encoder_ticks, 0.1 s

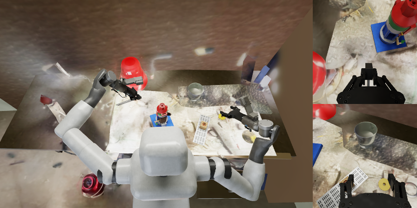R joints -20 44 54 -118 13 57 72, 369 -418 227, 75 35 -57, 42 -91 1, 72. L joints -92 50 82 -84 -36 37 -73, 484 136 226, 9 -54 -84, -99 -9 -5, 15. Camera -124 25 1135, 52 -1 -86, -3 -100 -1
1819,2544,2667,705,2195,2702,2862,72,997,2613,2986,1088,1638,2465,1220,15

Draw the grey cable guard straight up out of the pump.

1819,2544,2667,705,2195,2702,2862,72,964,2593,3067,1105,1626,2446,1239,0
